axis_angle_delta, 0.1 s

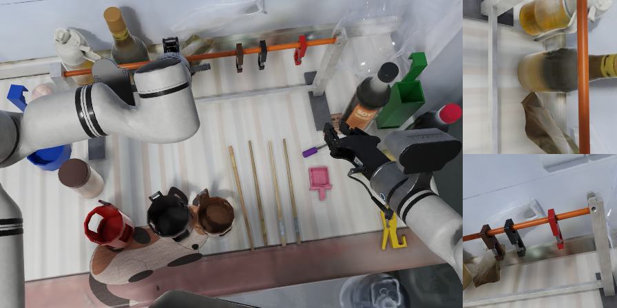R 441 -122 211, 68 49 -55, 40 -87 -28, 26. L 508 191 227, 57 22 -79, 74 28 61, 10. Camera 137 6 892, 31 7 -95, 21 -98 0

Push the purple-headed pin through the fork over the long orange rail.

right position: -0.2 1.2 -2.4; rotation: -0.28 0.45 -0.85 23.4; gripper: 2.6
left rotation: 0.10 -0.60 -0.79 0.2; gripper: 0.0
